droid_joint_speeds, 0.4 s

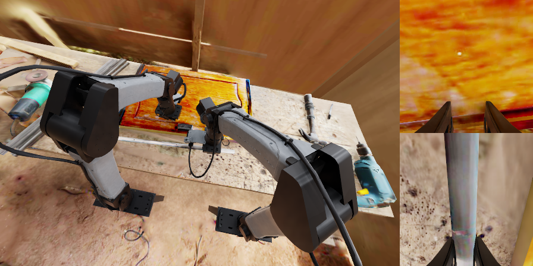R joints 36 103 72 -60 0 -60, 254 -49 67, -3 -2 -100, 100 9 -3, 18. L joints -12 113 78 -50 -1 -8, 374 155 43, 10 -1 -99, -7 -100 0, 29. Camera 49 1 601, 45 1 -90, 18 -98 9

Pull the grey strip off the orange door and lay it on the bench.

[0.00, 0.05, -0.09, 0.14, 0.00, -0.01, 1.00, 0.00, 0.01, 0.01, -0.01, 0.00, 0.00, 0.72]
